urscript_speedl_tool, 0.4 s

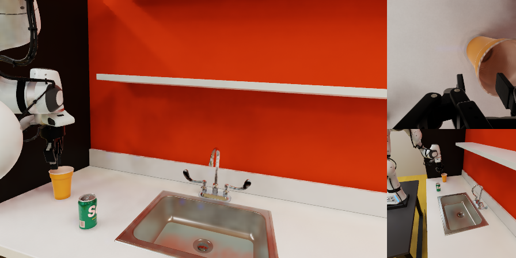R -503 292 756, -6 99 15, -30 -16 94, 40. Camera 559, 1 17 99, 100 -6 0

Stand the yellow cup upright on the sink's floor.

speedl(in_tool([0.000, 0.000, 0.000, 0.00, 0.00, 0.00]), a=5)
rq_move(139)
